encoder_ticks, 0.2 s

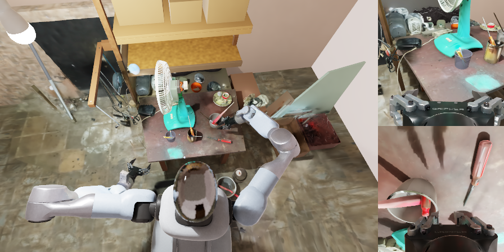R joints 40 54 -105 62 -111 -5 51, 606 -162 88, 10 59 -80, -99 11 -5, 29. L joints 45 24 54 -137 -67 -33 -21, 310 325 136, 81 -22 -54, -26 -96 0, 103. Camera -110 8 1353, 49 3 -87, 5 -100 -1
2500,2665,850,2758,787,1995,2631,29,2560,2319,2658,494,1290,1674,1808,103

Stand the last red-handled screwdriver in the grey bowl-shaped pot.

2581,2696,828,2888,715,2208,2588,29,2560,2319,2658,494,1290,1674,1808,103
